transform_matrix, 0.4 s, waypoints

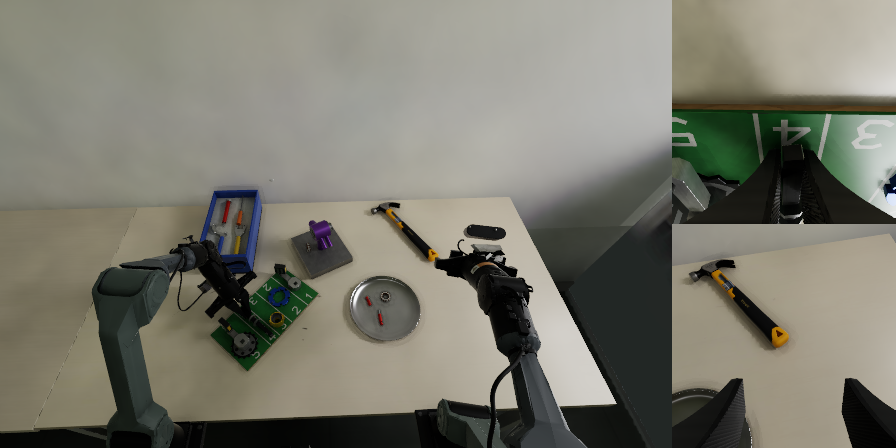R 304 -367 267, 75 -15 -64, -20 -98 -1, 56. L 311 188 21, -29 -33 -90, 75 -66 0, 11. Camera -111 -55 895, 64 -2 -77, -4 -100 0
right matrix: 0.631 -0.199 0.750 0.304 -0.134 -0.980 -0.148 -0.367 0.764 -0.007 -0.645 0.267; gripper: 0.056
left matrix: 0.590 0.752 -0.294 0.311 0.674 -0.660 -0.333 0.188 -0.444 -0.001 -0.896 0.021; gripper: 0.011

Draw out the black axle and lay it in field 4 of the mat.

right matrix: 0.631 -0.199 0.750 0.303 -0.133 -0.980 -0.148 -0.367 0.764 -0.007 -0.645 0.267
left matrix: 0.584 0.758 -0.290 0.311 0.679 -0.652 -0.337 0.188 -0.445 0.000 -0.896 0.020; gripper: 0.030
